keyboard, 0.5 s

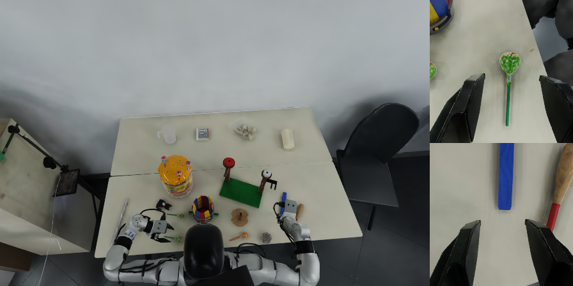R 315 1089 340, 12 86 49, 97 0 -24, 37. L -196 1101 264, 74 66 -14, -17 -2 -98, 48. Camera 1159, 0 82 57, 100 0 0

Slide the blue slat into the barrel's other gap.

R> d1 f1 s1 k1
